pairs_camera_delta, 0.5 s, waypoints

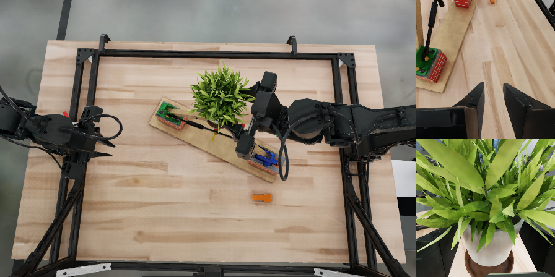R 37 -70 599, -91 -30 30, 37 -91 21, 61. L -268 31 733, 65 31 69, -23 95 -21, 21. Camera 913, 0 -23 -97

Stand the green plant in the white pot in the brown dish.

R: position x=+1 y=+4 z=+18 rotation rx=+0.5 ry=-0.2 rz=+0.0 grip=-40 | L: position x=+0 y=+0 z=+0 rotation rx=+0.0 ry=+0.0 rz=+0.0 grip=+1
